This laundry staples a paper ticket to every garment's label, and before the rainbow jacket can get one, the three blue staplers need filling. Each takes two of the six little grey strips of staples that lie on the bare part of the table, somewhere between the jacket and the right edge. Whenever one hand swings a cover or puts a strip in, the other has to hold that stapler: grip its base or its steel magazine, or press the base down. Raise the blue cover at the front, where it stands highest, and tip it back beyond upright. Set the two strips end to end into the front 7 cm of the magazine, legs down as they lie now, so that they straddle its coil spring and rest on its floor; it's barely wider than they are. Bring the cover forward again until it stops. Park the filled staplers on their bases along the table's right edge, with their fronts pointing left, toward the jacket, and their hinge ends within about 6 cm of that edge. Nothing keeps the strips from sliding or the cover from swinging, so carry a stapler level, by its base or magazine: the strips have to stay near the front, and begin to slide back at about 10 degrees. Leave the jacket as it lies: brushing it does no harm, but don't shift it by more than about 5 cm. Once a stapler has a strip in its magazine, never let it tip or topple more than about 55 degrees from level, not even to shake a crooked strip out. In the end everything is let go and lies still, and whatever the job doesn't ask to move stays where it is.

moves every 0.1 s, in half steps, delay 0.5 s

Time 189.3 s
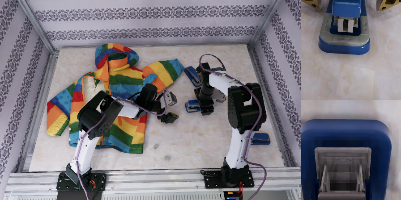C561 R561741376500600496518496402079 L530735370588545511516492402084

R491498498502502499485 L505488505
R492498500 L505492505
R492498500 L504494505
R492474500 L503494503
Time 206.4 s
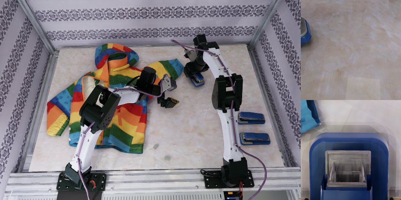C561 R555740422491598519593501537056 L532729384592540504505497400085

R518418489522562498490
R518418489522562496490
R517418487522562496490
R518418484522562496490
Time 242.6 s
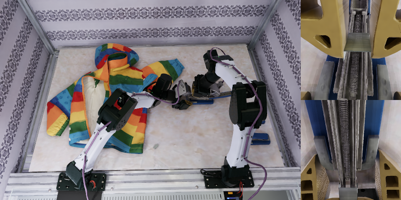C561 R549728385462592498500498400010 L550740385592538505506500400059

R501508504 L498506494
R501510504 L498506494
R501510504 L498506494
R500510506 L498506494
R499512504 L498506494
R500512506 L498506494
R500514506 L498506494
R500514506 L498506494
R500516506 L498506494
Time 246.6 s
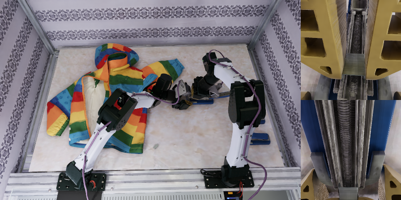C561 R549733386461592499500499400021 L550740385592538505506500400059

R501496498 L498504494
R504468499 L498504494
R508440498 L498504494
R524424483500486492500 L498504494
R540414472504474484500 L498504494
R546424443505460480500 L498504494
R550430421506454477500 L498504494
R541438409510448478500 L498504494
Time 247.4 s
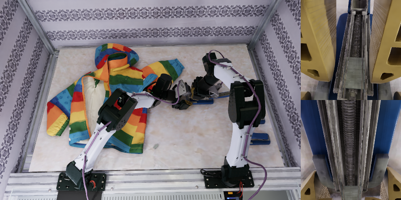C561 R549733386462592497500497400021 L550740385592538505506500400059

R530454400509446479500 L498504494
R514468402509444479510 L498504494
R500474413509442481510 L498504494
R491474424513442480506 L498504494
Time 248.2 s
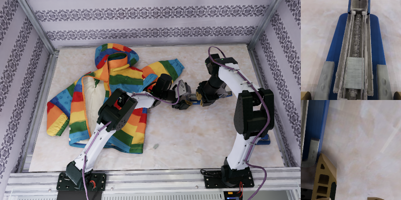C561 R555723367479597488539498408029 L550740385592538505506500400059

R493470454520446482500 L498504494
R495472454520446484500 L498504494
R495474454521446486500 L498504494
R502476472519416493500 L498504494
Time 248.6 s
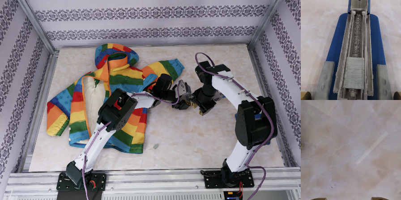C561 R550722358489599489563498422029 L550740385592538505506500400059

R508478491516386498500 L498504494
R510480506513360501500 L498504494
R510482506511344501500 L498504494
R508482506511336501500 L498504494
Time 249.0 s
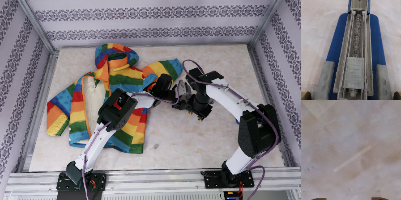C561 R547721349498600493581497442029 L550740385592538505506500400059

R508482506509332502500 L498504494
R505482505509330502500 L498504494
R505482505509328504500 L498504494
R504482505509328504500 L498504494
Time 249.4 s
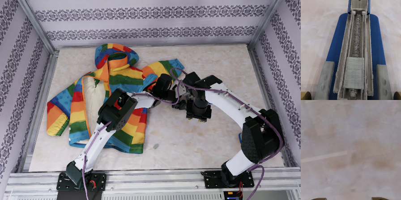C561 R547720348501600495600499496029 L550740385592538505506500400059

R503482503507328504500 L498504494
R476488490510360507500 L498504494
R449496475512392511500 L498504494
R450496477512430511500 L498504494
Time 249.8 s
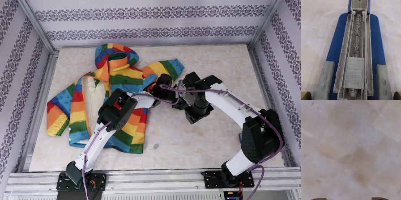C561 R547720348501600497573502568029 L550740385592538505506500400059

R441494477513448517500 L498504494
R432494480513456523500 L498504494
R434492479511462524500 L498504494
R424494474508460527500 L498504494
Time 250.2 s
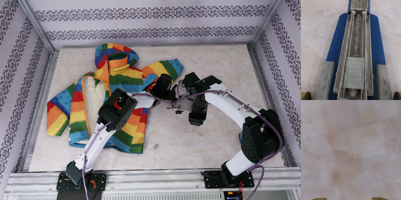C561 R545721346501600497511503599029 L550740385592538505506500400059

R418494474506460529500 L498504494
R429492477506466527500 L498504494
R426494473504462528500 L498504494
R421498471502458529500 L498504494
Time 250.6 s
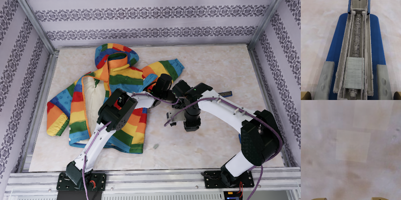C561 R537724341498600498486501599029 L550740385592538505506500400059

R410504463499450532500 L498504494
R406510460494448531500 L498504494
R432510472494462524500 L498504494
R437510474494466523500 L498504494
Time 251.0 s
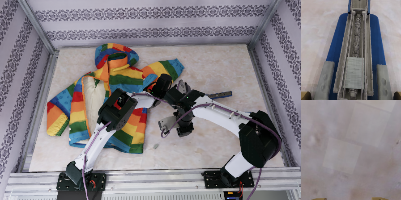C561 R528726337490599498469499595029 L550740385592538505506500400059

R440506478496468522500 L498504494
R439508476493468521500 L498504494
R444506479495472520500 L498504494
R452504487497480518500 L498504494
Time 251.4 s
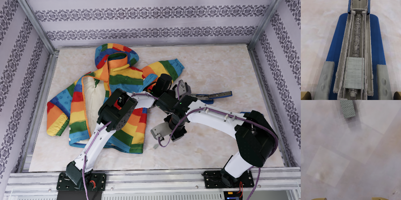C561 R517729331482598493449497586029 L550740385592538505506500400059

R460500493499486517500 L498504494
R467504495498490515500 L498504494
R471504494499492513500 L498504494
R474508491499494511500 L498504494
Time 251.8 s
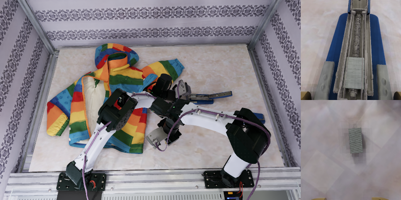C561 R511732328479597487438497579029 L550740385592538505506500400059

R476510488496494509500 L498504494
R478510490496494509500 L498504494
R481504493496496509500 L498504494
R483498492498496509500 L498504494
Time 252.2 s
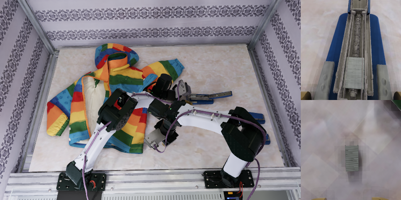C561 R508734328476596487435494576029 L550740385592538505506500400059

R483494492498496509500 L498504494
R485494492496496507500 L498504494
R485494492496496507500 L498504494
R487494491496496507500 L498504494
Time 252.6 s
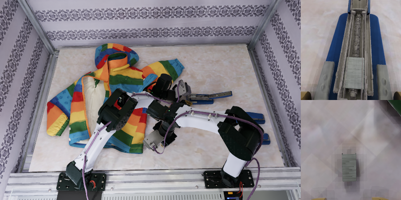C561 R507736327476596487435494575029 L550740385592538505506500400059

R488494493498498507500 L498504494
R491496496 L498504494
R493496498 L498504494
L498504494
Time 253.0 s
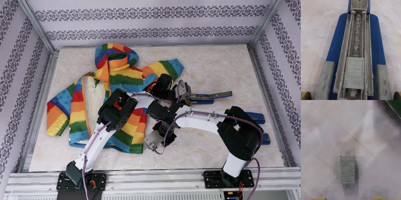C561 R507736327475596486434493575029 L550740385592538505506500400059

L498504494
L498504494
L498504494
R499504498 L498504494
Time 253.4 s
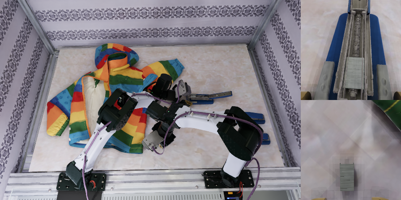C561 R505736326473595485434493575029 L550740385592538505506500400059

R499510496 L498504494
R498516494 L498504494
R499518496 L498504494
R498514501 L498504494
R499516502 L498504494
R499520502 L498504494
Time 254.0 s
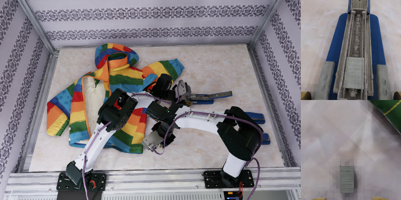C561 R505736325472595485433493574029 L550740385592538505506500400059

R502526499 L498504494
R502528499 L498504494
R502520501 L498504494
R501512502 L498504494
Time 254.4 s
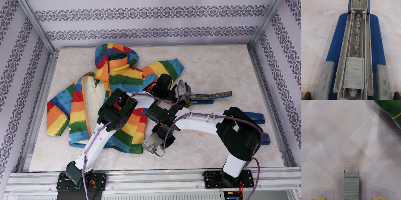C561 R505737325472595485433492574029 L550740385592538505506500400059

R499508502 L498504494
R501508502 L498504494
R502508501 L498504494
R502508501 L498504494
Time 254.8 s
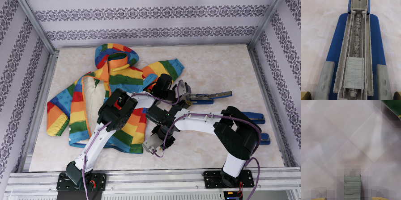C561 R505740324472595485433492574029 L550740385592538505506500400059

R502506501 L498504494
R502506501 L498504494
R502504501 L498504494
R502506501499504496470 L498504494
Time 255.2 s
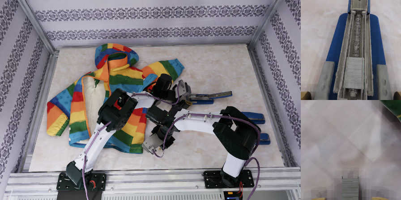C561 R505741325472595485433491574030 L550740385592538505506500400059

R502506501499504498470 L498504494
R502504501499504498488 L498504494
R502504501499504498490 L498504494
R502504501499502498490 L498504494
R502504501501502498490 L498504494
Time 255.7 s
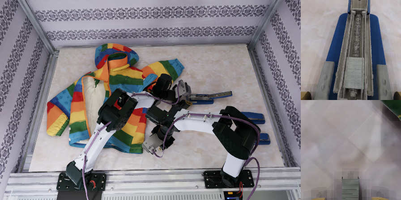C561 R505741325472595485433492574013 L550740385592538505506500400059

R502504501 L498504494
R502504501 L498504494
R510480507 L498504494
R518456513501504498490 L498504494
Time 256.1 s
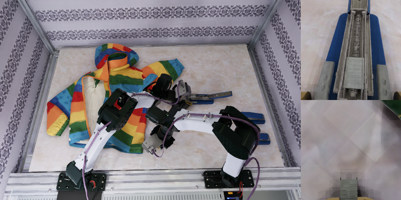C561 R505741325472595485434493575011 L550740385592538505506500400059

R541444528504518493490 L498504494
R563434538507530490490 L498504494
R555432540510530493490 L498504494
R562430541512534490490 L498504494
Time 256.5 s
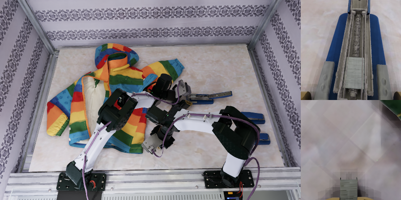C561 R505741324472595484434493575011 L550740385592538505506500400059

R571436538511538487491 L498504494
R563446530507532488490 L498504494
R571444536508534485491 L498504494
R577442536508536485490 L498504494
R568444535509532487491 L498504494
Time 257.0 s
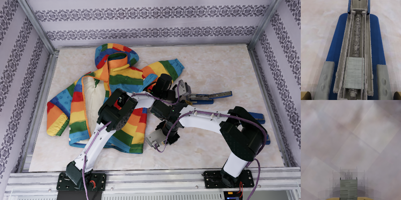C561 R512736329475596490445494583011 L550740385592538505506500400059

R572438540509534487491 L498504494
R574434541509536487491 L498504494
R570436540509532487491 L498504494
R576434541509536487491 L498504494
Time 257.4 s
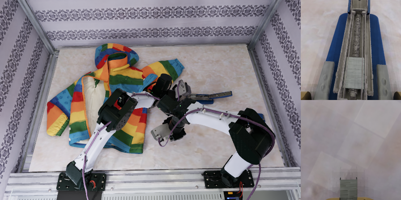C561 R521733334482598494459498591010 L550740385592538505506500400059

R579434538506538486491 L498504494
R569438532507532488491 L498504494
R569438530506534486491 L498504494
R568440526503536482491 L498504494
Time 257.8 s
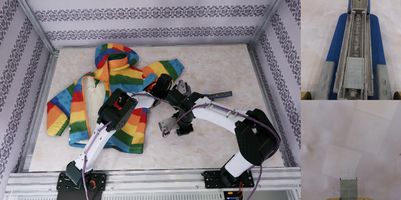C561 R531730340488599498476500597010 L550740385592538505506500400059

R553446518502574487491 L498504494
R540456509501612489491 L498504494
R526468497500638492491 L498504494
R518470497500654494491 L498504494
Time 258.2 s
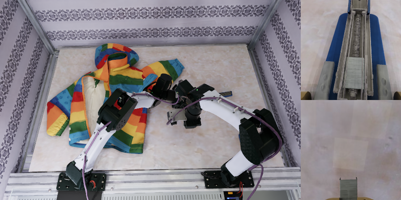C561 R540726346494600499494500600011 L550740385592538505506500400059

R514470498503662495490 L498504494
R513470501503666495490 L498504494
R513470502503668495491 L498504494
R515470502503670495491 L498504494
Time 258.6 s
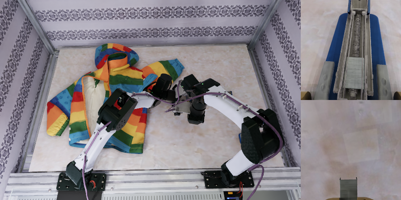C561 R545723348499600500536501593011 L550740385592538505506500400059

R513470502503670495491 L498504494
R513470502503672495490 L498504494
R523470521503642495491 L498504494
R531472537503612495491 L498504494
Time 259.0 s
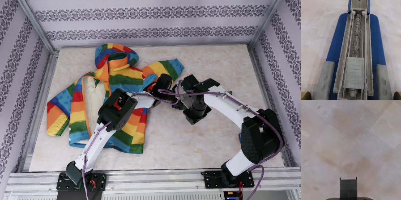C561 R545723348500600498591501542011 L550740385592538505506500400059

R538474554503588495491 L498504494
R540478559501574496491 L498504494
R537482558501566498491 L498504494
R535482559501562498491 L498504494
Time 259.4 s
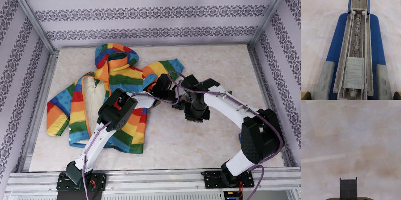C561 R546723348500600497594499466010 L550740385592538505506500400059

R533482559503560497491 L498504494
R533482563503560497491 L498504494
R533482563503560497491 L498504494
R533480565503560497491 L498504494
